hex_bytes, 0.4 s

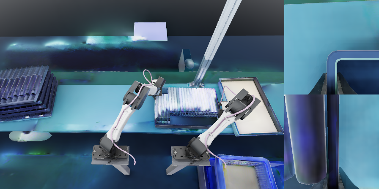R 548 1099 460, -6 99 16, 100 7 -4, 7. L 80 1096 674, 3 87 49, 100 -2 -3, 8. Camera 1155, -2 86 51, 100 2 0

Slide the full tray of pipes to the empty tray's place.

80481A8077E07FF7F6FFF80681C8007E57FA80EFFF
